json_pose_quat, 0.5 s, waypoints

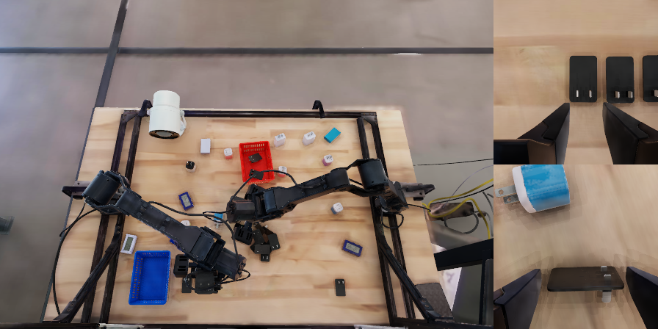R -38 26 23, 13 39 -91, 95 -31 0, 62. L -225 116 69, -26 0 -96, 1 100 0, 23. Camera -302 15 1041, 41 -1 -91, 0 -100 1
{"right": {"position": [-0.038, 0.026, 0.023], "rotation": [0.125, -0.792, -0.573, -0.172], "gripper": 0.062}, "left": {"position": [-0.225, 0.116, 0.069], "rotation": [0.133, -0.004, -0.991, -0.001], "gripper": 0.023}}

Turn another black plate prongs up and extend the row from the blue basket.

{"right": {"position": [-0.037, 0.027, 0.019], "rotation": [0.124, -0.792, -0.573, -0.171], "gripper": 0.043}, "left": {"position": [-0.225, 0.116, 0.070], "gripper": 0.022}}
